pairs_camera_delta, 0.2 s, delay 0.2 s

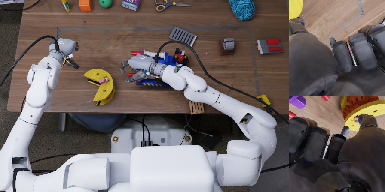R -86 -89 1205, -47 44 76, 38 88 -28, 29, tips -57 -149 229, -55 -185 229, -25 -142 130, -7 -151 124, 12 -154 121. L -296 -160 1149, -8 27 96, -17 -95 25, 66, tips -61 128 229, -62 206 228, -20 146 129, -1 148 123, 18 153 118. Camera 1279, 0 -29 -96

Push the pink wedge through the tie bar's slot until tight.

R: position x=+57 y=-3 z=+0 rotation rx=+0.3 ry=+0.0 rz=+0.2 grip=+3 thumb thumb_x=+0 thumb_y=-1 thumb_z=+0 index index_x=+0 index_y=+0 index_z=+0 | L: position x=+13 y=+10 z=+10 rotation rx=-0.1 ry=-1.0 rz=+10.7 grip=+3 thumb thumb_x=+0 thumb_y=+0 thumb_z=+0 index index_x=+0 index_y=-1 index_z=+0
